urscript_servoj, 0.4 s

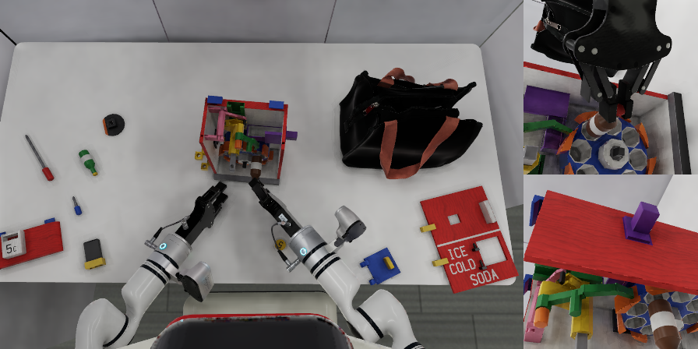R joints -16 119 -138 -74 2 -21 76, 325 0 103, 77 59 -25, -2 -36 -93, 10. L joints 26 -124 118 70 47 30 38, 316 80 60, 78 -52 -35, -40 2 -92, 32. Camera 147 -11 866, 25 0 -97, -1 -100 0
servoj([-0.2850, 2.0764, -2.4132, -1.2857, 0.0383, -0.3731, 1.3338]) # right
rq_move(212) # right
servoj([0.4546, -2.1626, 2.0542, 1.2192, 0.8172, 0.5257, 0.6616]) # left
rq_move(117) # left

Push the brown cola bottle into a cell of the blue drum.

servoj([-0.2464, 2.0698, -2.4009, -1.2749, 0.0477, -0.3654, 1.3500]) # right
rq_move(255) # right
rq_move(115) # left
